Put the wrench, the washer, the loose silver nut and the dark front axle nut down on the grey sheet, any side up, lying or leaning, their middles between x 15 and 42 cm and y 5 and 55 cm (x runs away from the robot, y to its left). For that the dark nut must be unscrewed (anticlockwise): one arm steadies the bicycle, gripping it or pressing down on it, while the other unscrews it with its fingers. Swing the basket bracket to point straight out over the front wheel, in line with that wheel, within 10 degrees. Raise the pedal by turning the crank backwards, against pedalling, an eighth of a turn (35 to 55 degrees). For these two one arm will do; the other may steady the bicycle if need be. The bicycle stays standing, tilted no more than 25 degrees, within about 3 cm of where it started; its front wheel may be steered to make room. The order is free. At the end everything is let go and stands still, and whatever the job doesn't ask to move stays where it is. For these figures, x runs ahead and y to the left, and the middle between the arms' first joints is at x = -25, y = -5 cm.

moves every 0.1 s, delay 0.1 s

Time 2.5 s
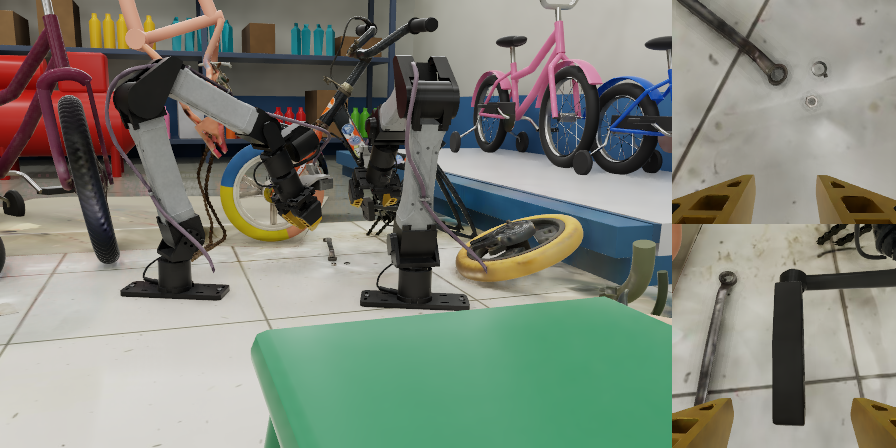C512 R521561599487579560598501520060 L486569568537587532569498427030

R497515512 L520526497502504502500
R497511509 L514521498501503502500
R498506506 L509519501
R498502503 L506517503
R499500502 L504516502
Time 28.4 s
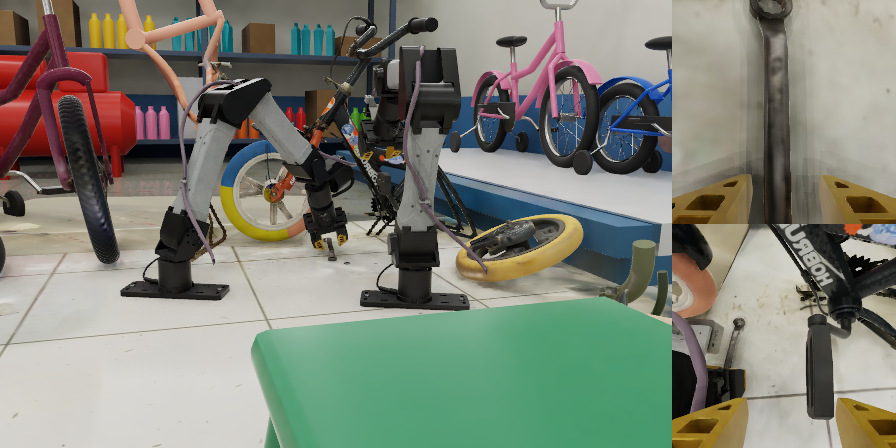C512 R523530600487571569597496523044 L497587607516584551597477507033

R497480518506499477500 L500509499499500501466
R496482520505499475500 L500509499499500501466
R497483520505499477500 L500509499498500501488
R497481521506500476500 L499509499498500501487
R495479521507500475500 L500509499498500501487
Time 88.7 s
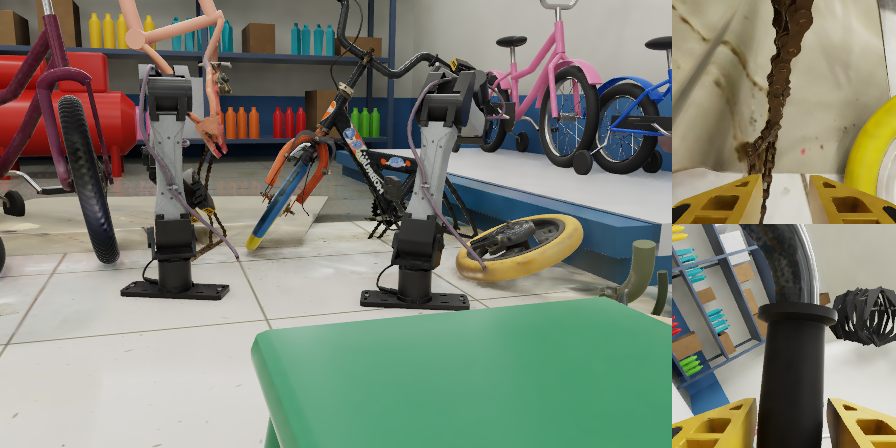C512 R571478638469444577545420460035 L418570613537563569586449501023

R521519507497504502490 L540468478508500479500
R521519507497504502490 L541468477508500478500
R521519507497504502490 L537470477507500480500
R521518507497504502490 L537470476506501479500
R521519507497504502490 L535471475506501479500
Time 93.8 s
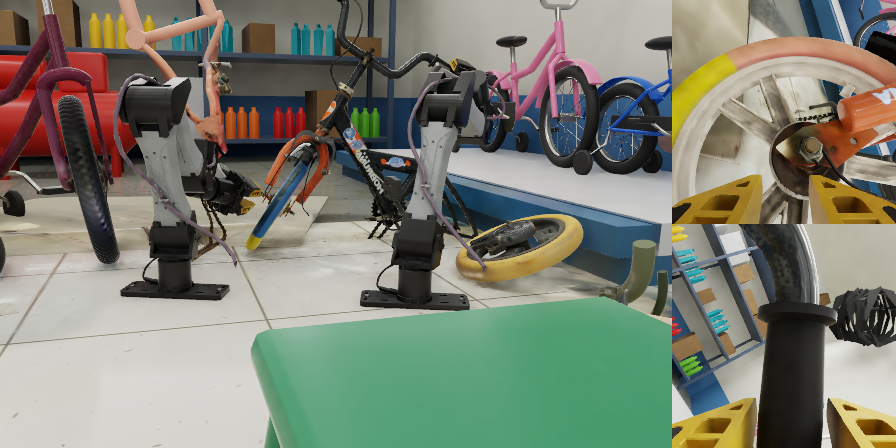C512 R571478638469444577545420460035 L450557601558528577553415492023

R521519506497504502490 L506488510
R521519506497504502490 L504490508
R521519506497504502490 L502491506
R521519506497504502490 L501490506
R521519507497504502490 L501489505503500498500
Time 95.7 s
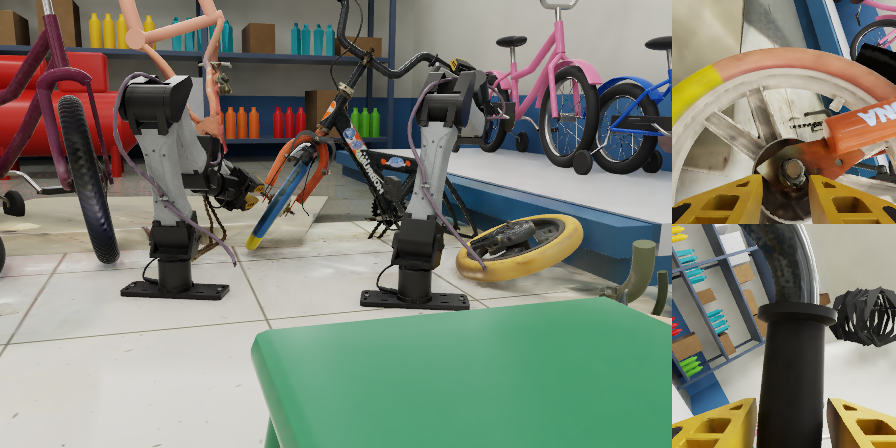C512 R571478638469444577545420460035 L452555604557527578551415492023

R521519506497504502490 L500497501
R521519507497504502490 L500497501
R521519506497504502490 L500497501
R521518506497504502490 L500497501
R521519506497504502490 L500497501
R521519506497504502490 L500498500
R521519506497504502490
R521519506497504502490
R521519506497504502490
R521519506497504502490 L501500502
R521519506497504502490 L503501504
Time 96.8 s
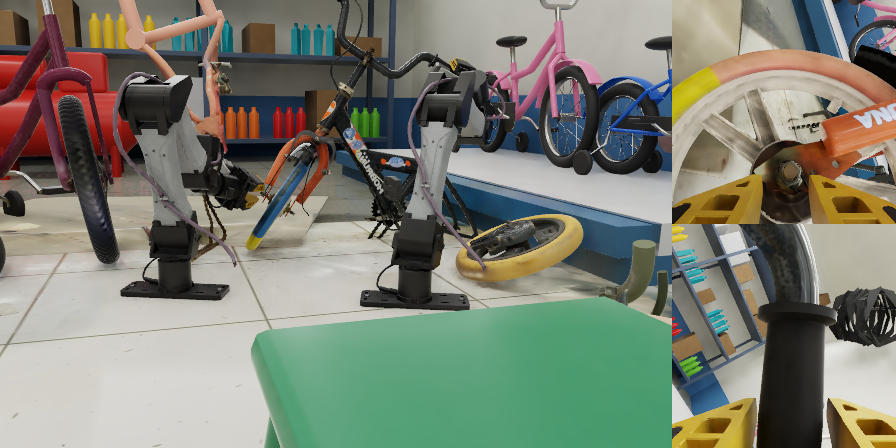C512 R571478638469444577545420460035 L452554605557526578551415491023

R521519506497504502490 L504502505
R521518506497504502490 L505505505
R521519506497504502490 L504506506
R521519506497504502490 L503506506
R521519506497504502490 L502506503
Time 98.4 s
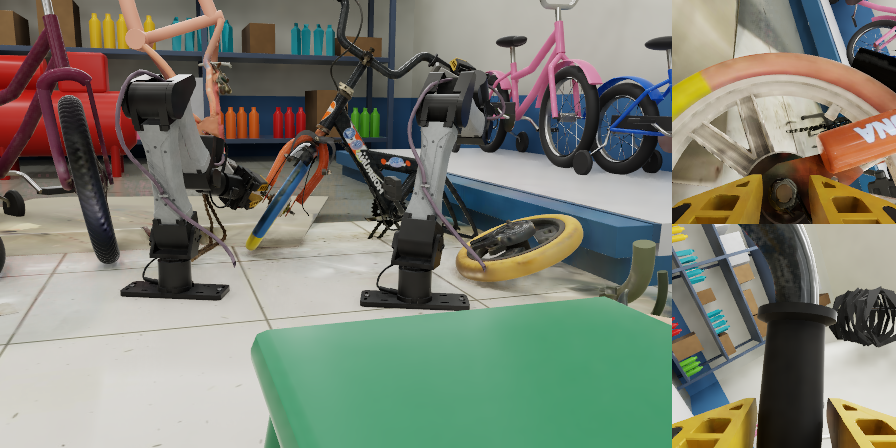C512 R571478638469444577545420460035 L454554607557525578551415490023

R521519506497504502490
R521519506497504502490
R521519506497504502490
R521519506497504502490 L501501500499500501477
R521519506497504502490 L501500500499500501477
R521518506497504502490 L500501500500500501485
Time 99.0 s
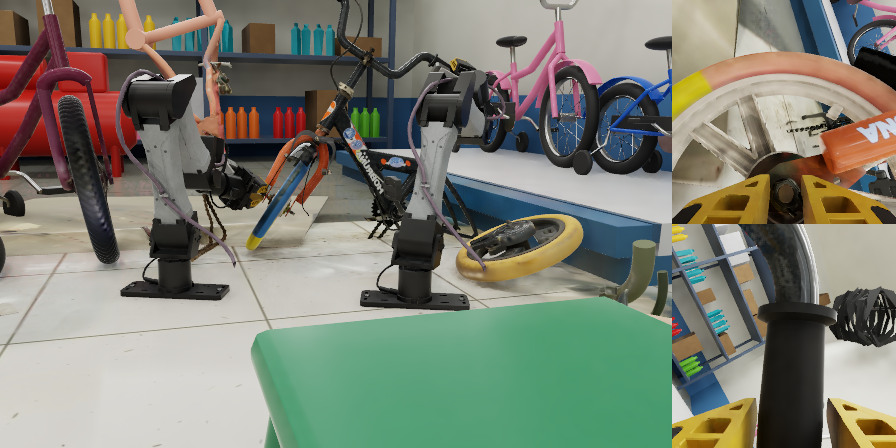C512 R571478638469444577545420460035 L454555607557526578551415491015

R521519506496504502490 L500501499500500500486
R520518506496504502490 L500501499500500500486
R520518506497504502490 L500502499494496501490
R520518506497504502490 L499502499488492501490
R520518506496504502490 L499501499484489502490
R520518506496504502490 L498501498482488501490
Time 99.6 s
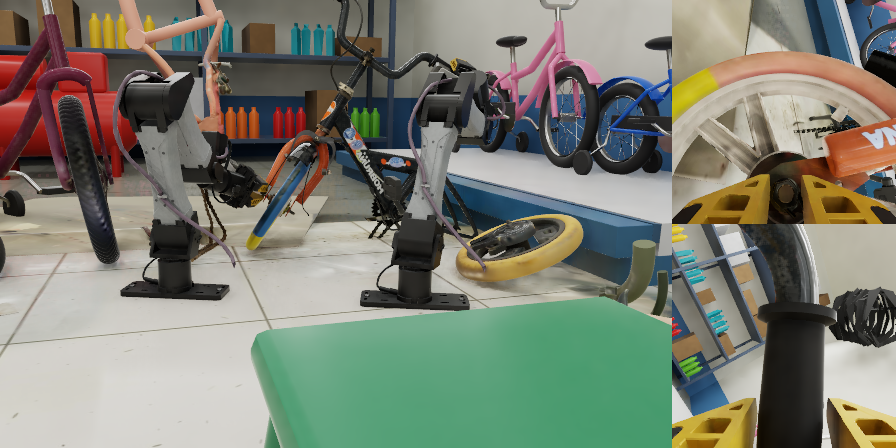C512 R572478639468444577545420460035 L454555608553534578553415500015

R519518506496504502490 L497501498482487501490
R519518506497504502490 L497501498482487500490
R520518505497504502490 L497501498483487500490
R520518506496504502490 L497501498483486500490
R519518506496505502490 L497501499482486500490
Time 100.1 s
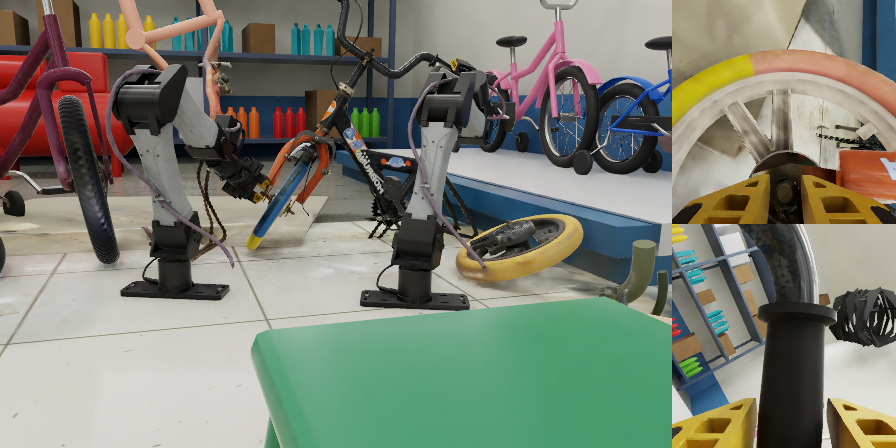C512 R572478638468444576545420460035 L454555607540555574554421530015

R519518506497505502490 L496501500482486500490
R520518506497505502490 L496501500482486500490
R520518506496505502490 L497501500483486500490
R520518506496505502490 L497501500483485501490
R519518506497505502490 L496500500482485501490
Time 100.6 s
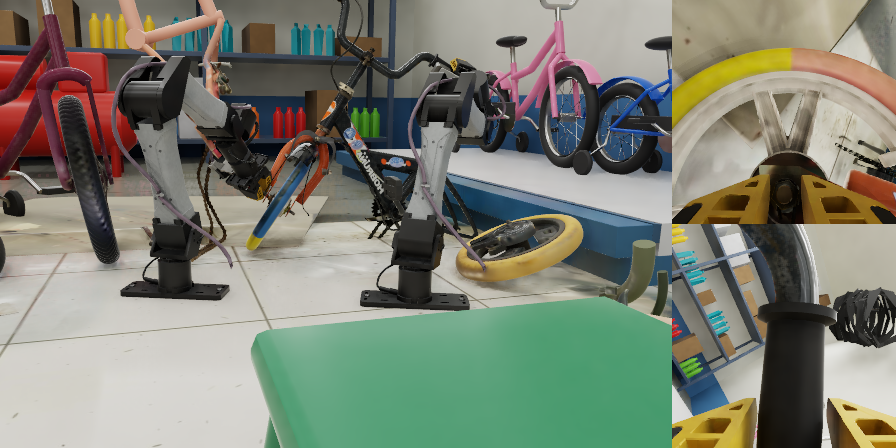C512 R572478638468444576545420460035 L454555607528574562548434557015

R519518506497505502490 L496500501482485501490
R519518506496505502490 L496500502483485501490
R519518506496505503490 L496500501483485501490
R518518506496505503490 L496499500482485501490
R519519507496505503490 L497499496481485500490
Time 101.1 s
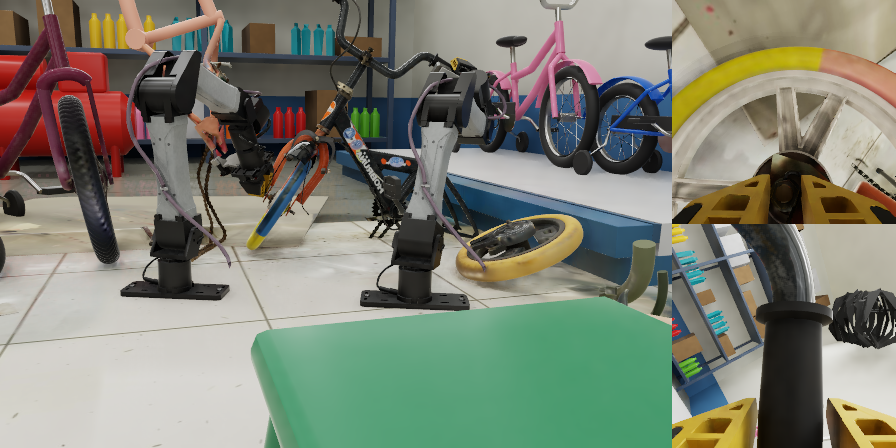C512 R572477638468444576544420460035 L454555608515587547539451578014

R520521508496505504490 L498499493479485499490
R519523509496504504490 L497500494478481499490
R517527510495504504490 L493501495478476501490
R513530512493502505490 L490505492476472502490
R509532514492500506490 L489510488472468502490
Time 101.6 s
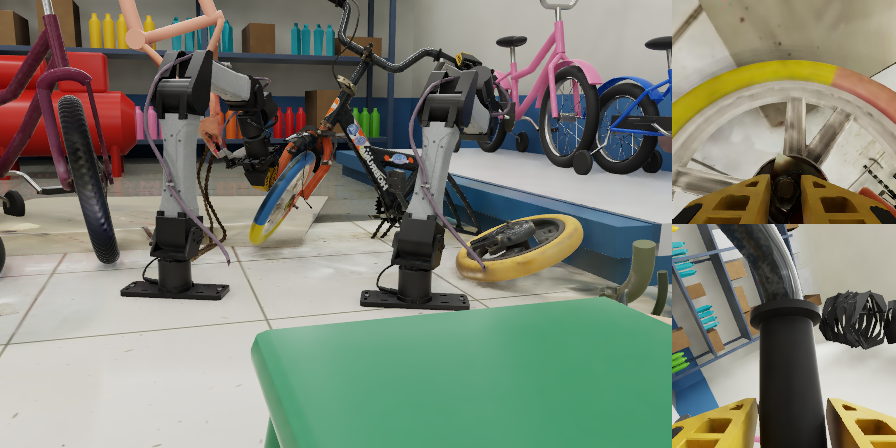C512 R575474636470442576540421454034 L456551611514594531541466584014

R505535516491498507490 L488516485475467501490
R502537517490496508490 L488523481477466501490
R498539518490495508490 L483525478478465500490
R498539518490495508490 L478522477479465500490
R498539518490495508490 L475520477479465500490
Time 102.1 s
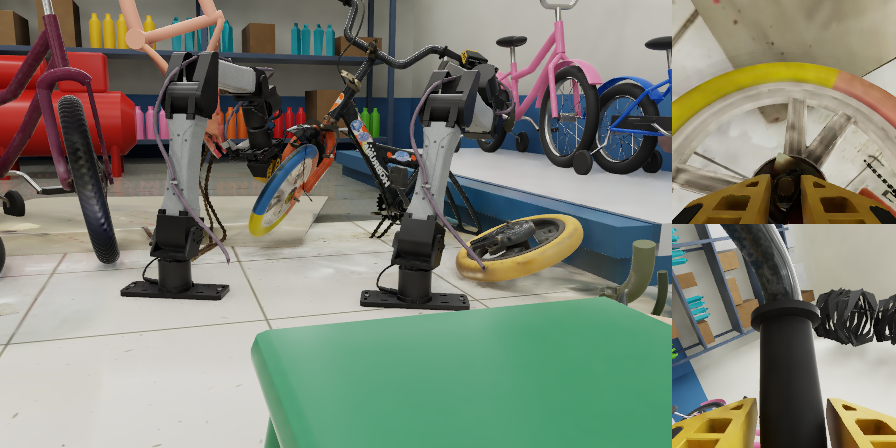C512 R578472635473441576537421451034 L457547613513595527544470585014

R498539518490495508490 L471517478479465501490
R499539518490495508490 L472517478480465501490
R499539518490495508490 L472517479481464502490
R499539518490495508490 L472517479481464503490
R499539518490495508490 L472516479481464503490
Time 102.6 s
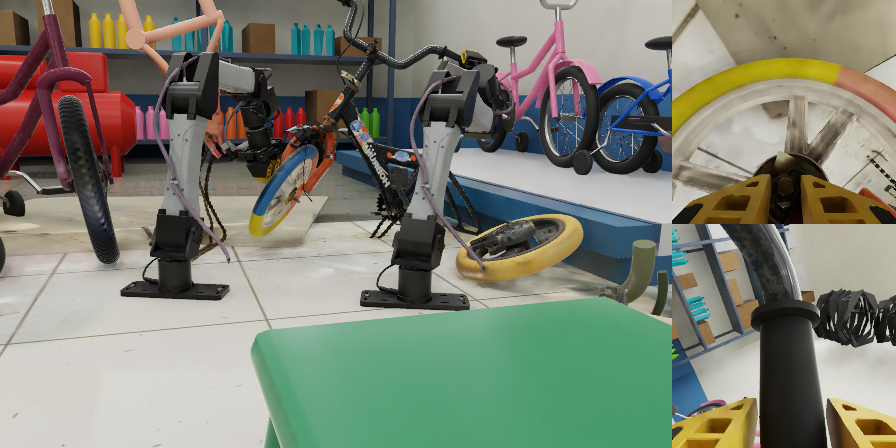C512 R578472635473441576537421451034 L457548613515596524545471585014

R499539518490495508490 L472516479482464503490
R499539518490495508490 L472516479482463503490
R499539518490495508490 L472517479482463504490
R499539518490495508490 L472516479482463504490
R499539518490495508490 L473517479486466503490
R500538518490495508490 L475518480490468502490
R500539518490495508490 L476519479493470502490
R501538517490495509490 L478517479495474502490
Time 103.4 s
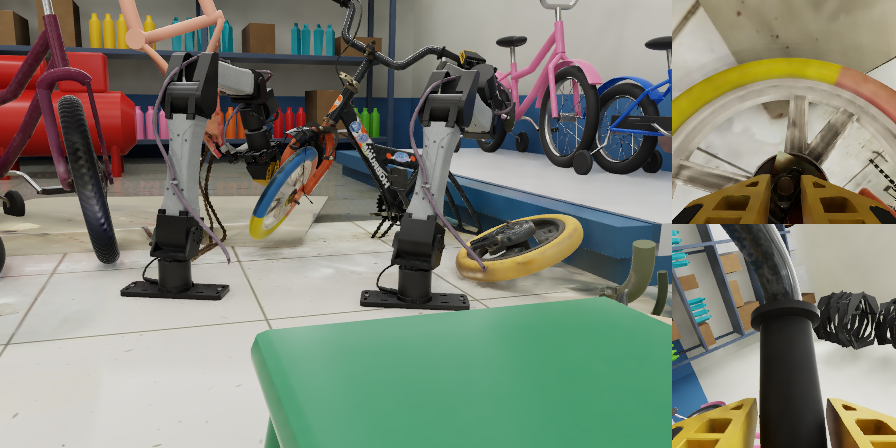C512 R577473636471441576536420452034 L457550612516596525543471586014

R504538517490495510490 L480512481498477502490
R507537516490496511490 L481508483501481502490
R511536516489497512490 L482503486504484502490
R512535516490497512490 L483502486506487502490
R510533515491498511490 L484503489507491502490
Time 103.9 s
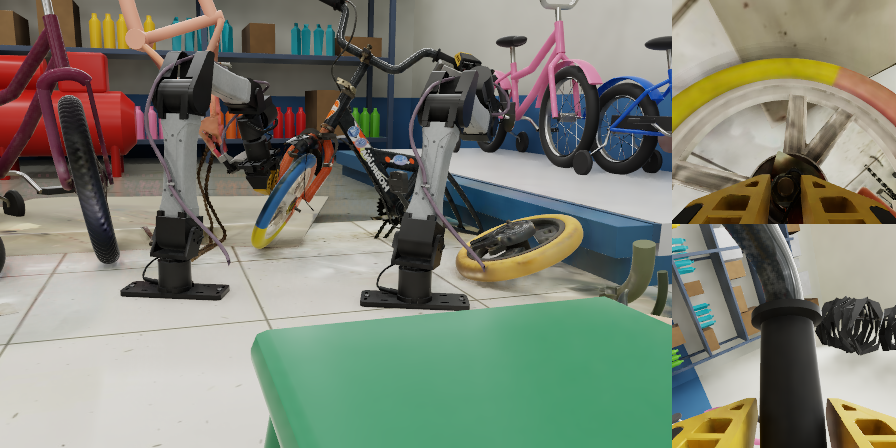C512 R575474636469442575537420453034 L457554609518594530537465586014

R509531514491498509490 L484504490508494503490
R508529514491498508490 L484504492510498504490
R507528514491498507490 L484504493511501505490
R507528513492499507490 L484504494511502505490
R507527513492499506490 L484504495511503506490
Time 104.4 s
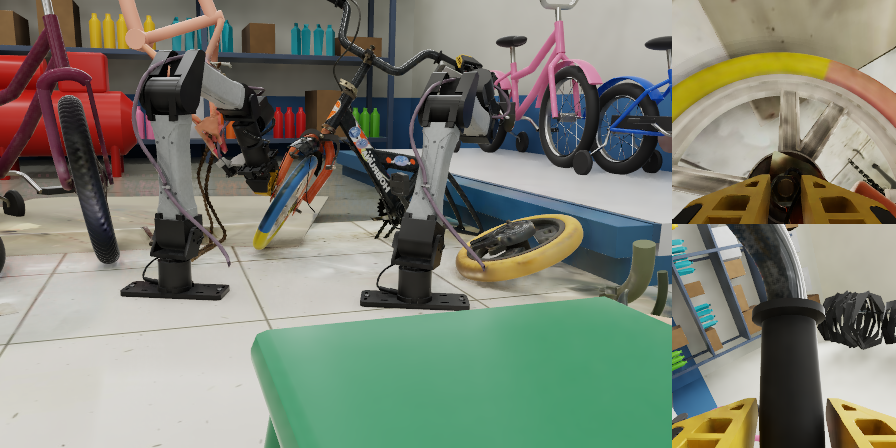C512 R575475637470442576540421454034 L458554608522588543534452581014

R506527513492499506490 L483504495507502506490
R506527513492499506490 L483504496503500506490
R506526513492499506490 L483504496501498506490
R506526513492499506490 L483504496501497506490
R506526513492499506490 L483504496501497505490
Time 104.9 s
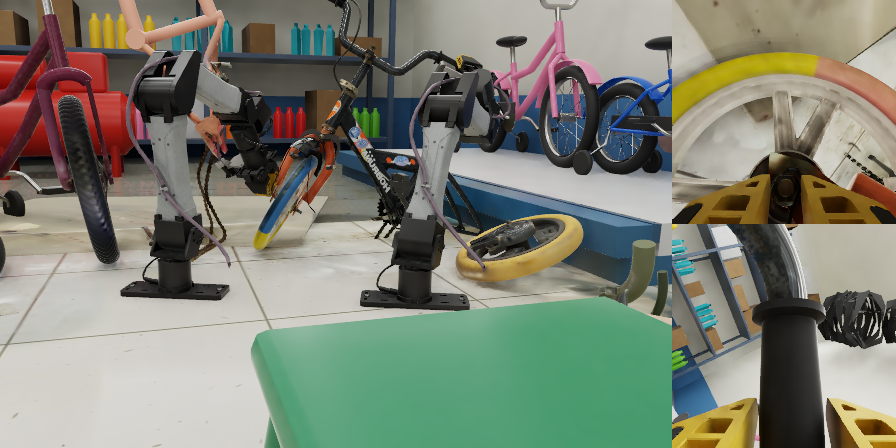C512 R575475637470442576540421454034 L458554607524585548538447575014

R506526513492499506490 L483504496501497505490
R506526513492499506490 L483504496501497505490
R506526512492499506490 L483504496501496505490
R506526512493499505490 L483504497501496505490
R506525512493499505490 L483504497501496505490
R506525512493499505490 L483504497501496505490
R506525512493499505490 L483504497501496505490
R506525512493499505490 L483504497501496505490
R506525512493499505490 L483504497501496505490
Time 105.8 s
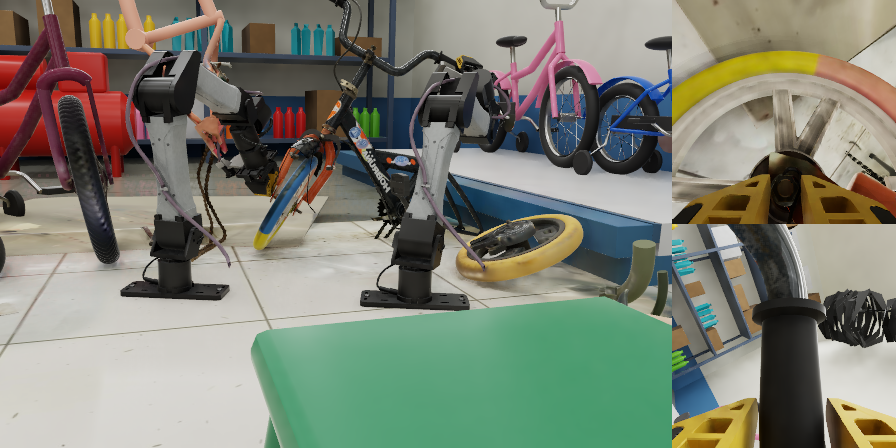C512 R575476637471442576541421455034 L458554607524584548539446575014

R506525512493499505490 L484503498500496505490
R505525512493499505490 L484503498500496506490
R505524512493499504490 L484503499500496506490
R505524511493499504490 L483503499500496506490
R505523511493499504490 L483503500500495506490
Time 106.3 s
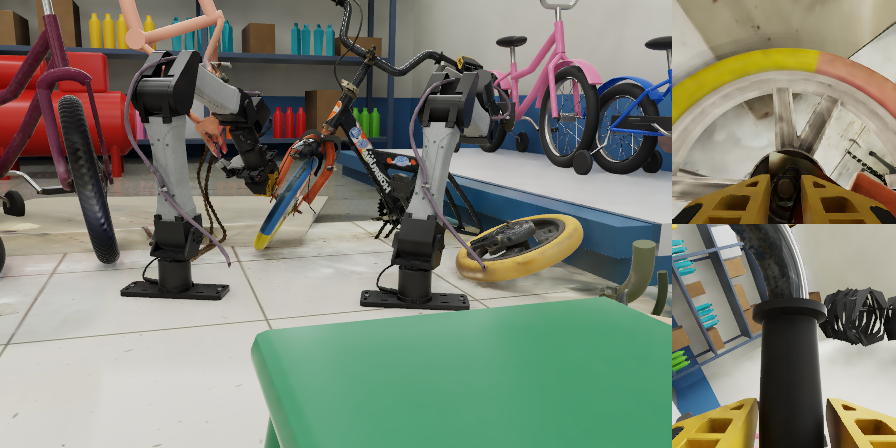C512 R576476637471442576542421455034 L458554606525584548539446574014

R505523511493499504490 L483503500500495506490
R504523511494499504490 L483503500500495506490
R504523511494500503490 L483503501501495506490
R505523511493500503490 L483503501501495506490
R504523511494500503490 L483503501500495506490
R504522511494500503490 L483503501500495506490
R504522511494500503490 L483503501501495506490
R504522511494500503490 L483503502501495506490
R504522511494500503490 L489503502500496504490
R504522511494500503490 L494503503500498502490
R504522511494500503490 L498503504500499501490
R504522511494500503490 L498503503
R504522511494500503490 L497503503500499501514
R504522511494500503490 L497503503500499501505
R504522511494500503490 L497503503
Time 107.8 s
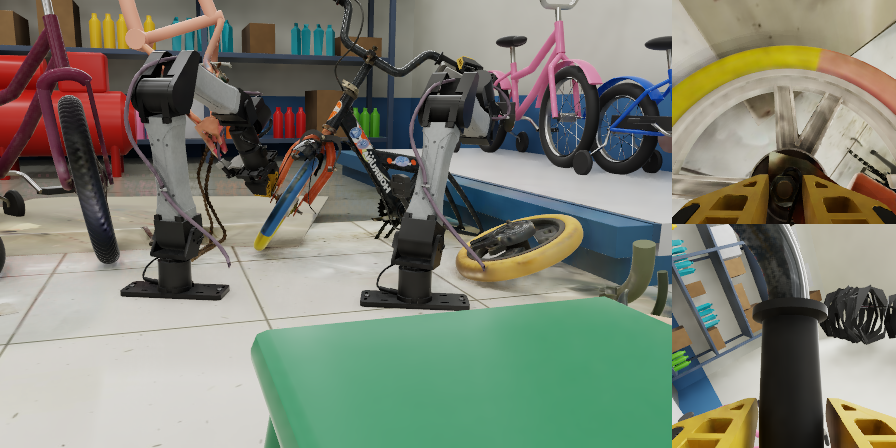C512 R576476637472442576543421456034 L458554606524584548540446574019

R504522511494500502490 L501503501
R503521510494500502490 L503503500
R503521510494500502490 L503503500
R503521510494500502490 L503503500
R503521510494500501490 L503503500
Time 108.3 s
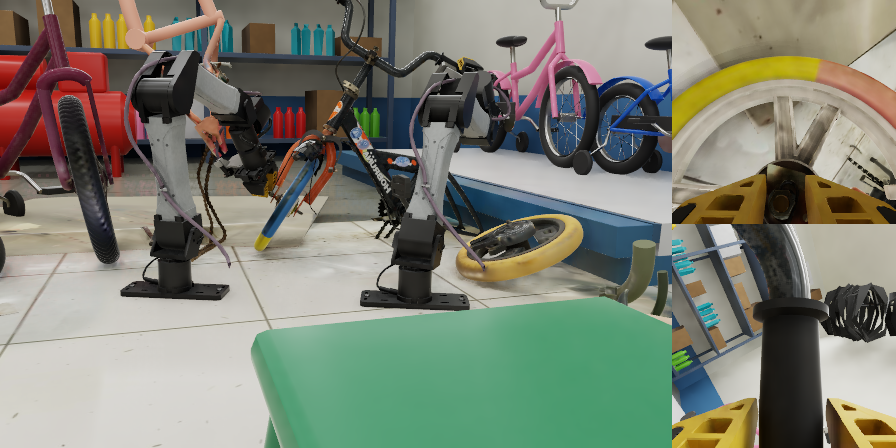C512 R576477637472442576544421456034 L457554607522584549539446574019

R503520510494500501490 L503503500
R503520510494500501490 L502502500505504498500
R503520510495500501490 L501501500511507497500
R502520510495499501490 L499500498515510497500
R501520510494499501490 L499498494517512497500
R501520510494499501490 L501497492517514497508
R501520509495499501490 L504498491517515497508
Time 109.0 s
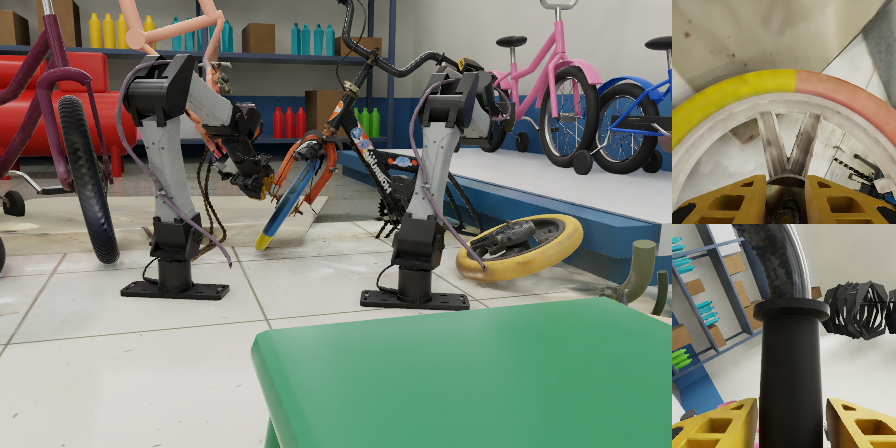C512 R577477637473442577544422456034 L455555609527572564542432560020

R501520509495499501490 L506499491516516497500
R501520509495499501490 L507500491516516498500
R501519509495499501490 L508499491516516499500
R501519509495499501490 L508499491515516499500
R501519509495499500490 L508499491515516499500
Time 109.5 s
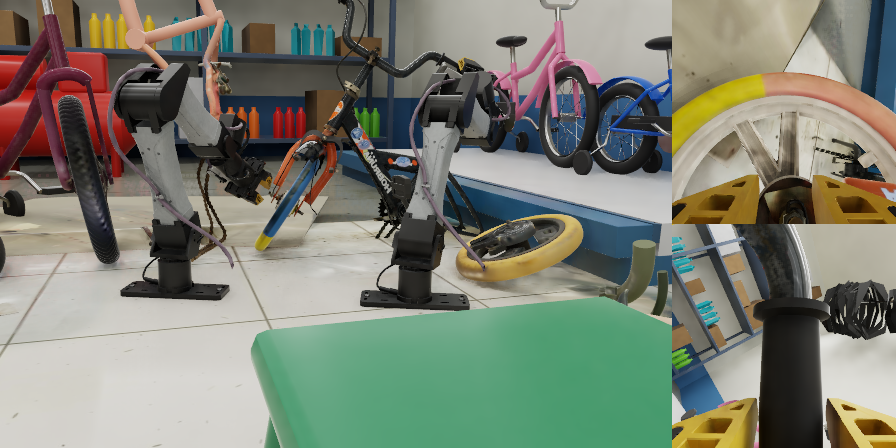C512 R577477637473442577544422456034 L454555609538553576547418534026

R501519509495499500490 L508498491516516499500
R501519509495499500490 L509499491516517499500
R501519509495499500490 L510501490516517500500
R501519509495499500490 L511504490515517500500
R500519509495499500490 L513511490513517500500
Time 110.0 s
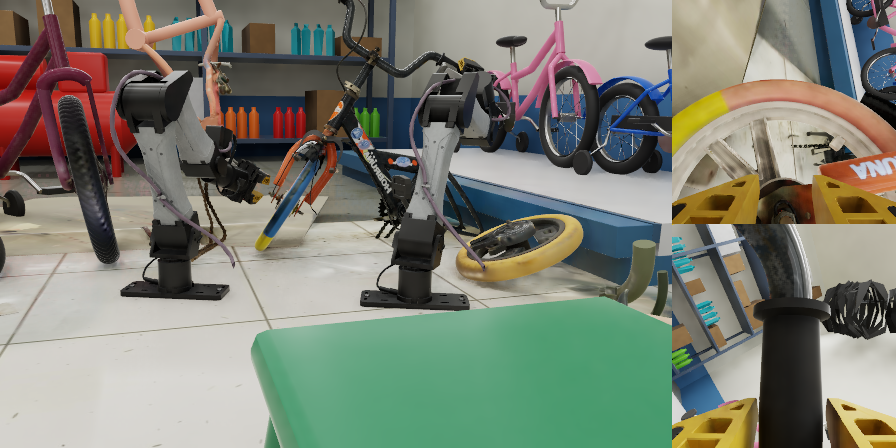C512 R577477637473442577544422456034 L454552610550530581548412503026

R500519509495499500490 L513513490512517500500
R501519509495499500490 L514513489512517501500
R501519509495499500490 L512512489506513501500
R500519509495499500490 L510511490500510501500
R500519509495499500490 L508507492499507501500
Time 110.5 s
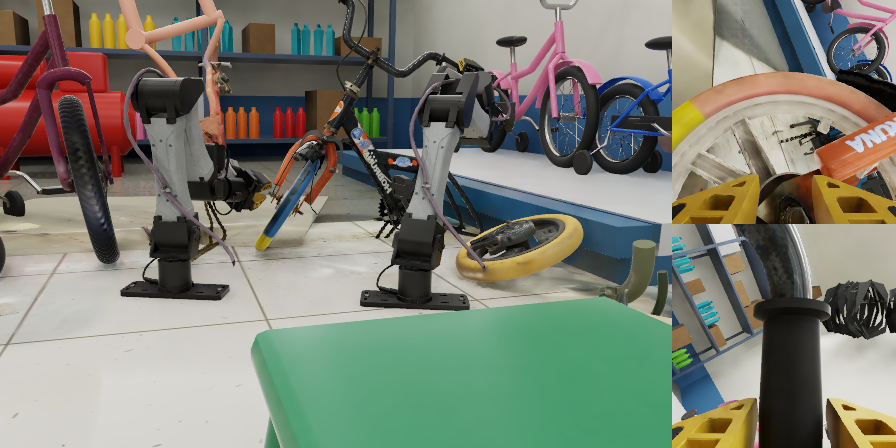C512 R577477637473442577544422456034 L456554609560515578547414480026

R501519509495499500490 L507504494500506500500
R501519509495499500490 L506504494499505500500
R500519509495499500490 L505505494499505500500
R501519509495499500490 L505505494498504500500
R501519509495499500490 L505505494498504500500
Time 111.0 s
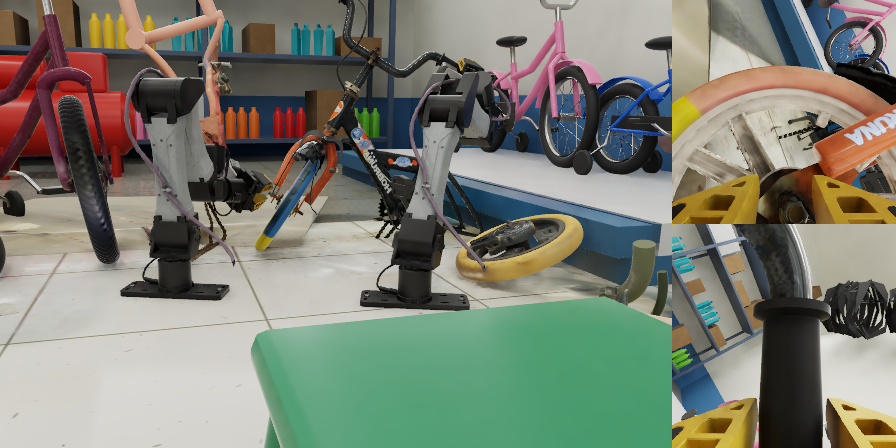C512 R577477637473442577544422456034 L457554609562514577547414479026

R500519509495499500490 L505505494498504500500
R500519509495499500490 L505505494498504500500
R501519509495499500490 L505505494499504500500
R500519509495499500490 L505505494499504500500
R500519509495499500490 L505505495498504500500
R500519509495499500490 L505505495498504500500
R500519509495499500490 L505504495498504500500
R501519509495499500490 L505504495498504500500
R500519509495499500490 L505504495499504500500
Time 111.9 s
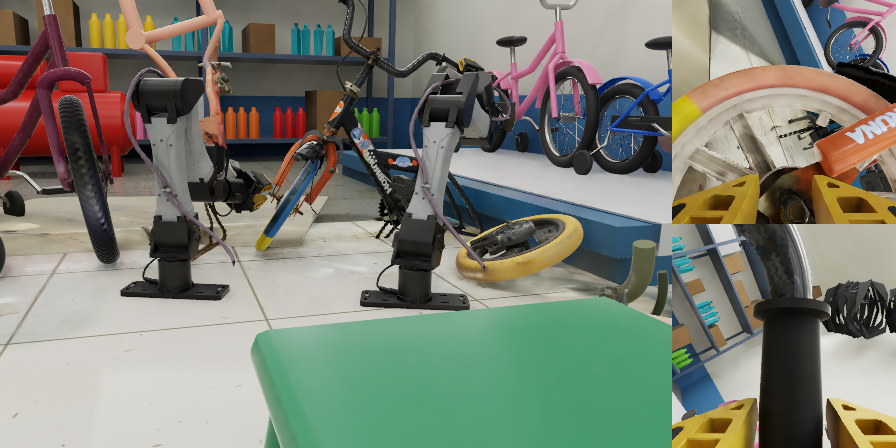C512 R577477637473442577544422456034 L457554609562514577547414479026

R500519509495499500490 L505503495499504500500
R500519509495499500490 L505504495499504500500
R500519509495499500490 L505504495499504500500
R500519509495499500490 L505504495499504500500
R500519509495499500490 L505504495499504500500
R500519509495499500490 L505504495499504500500
R500519509495499500490 L505504495499504500500
R500519509495499500490 L505504495499504500500
R500519509495499500490 L505503496499504500500
R500519509495499500490 L504502497499503500500
